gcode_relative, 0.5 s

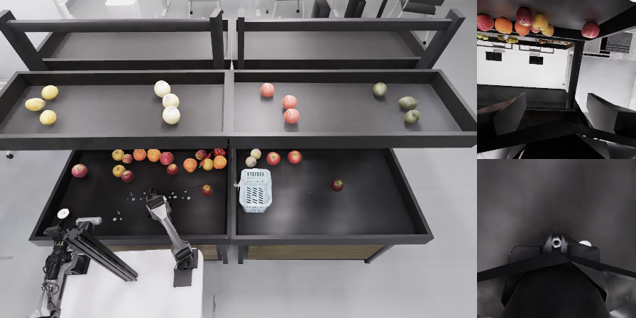R 316 -102 27, 0 1 -100, -52 85 1, 12. L 182 312 276, 99 8 -15, -9 99 -9, 86. Camera -445 -565 1627, 60 -2 -80, -4 -100 0

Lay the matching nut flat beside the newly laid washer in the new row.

T1 G91 G1 X0.8 Y-1.1 Z0.0 A0.1 B-0.1 C0.0 S0.0
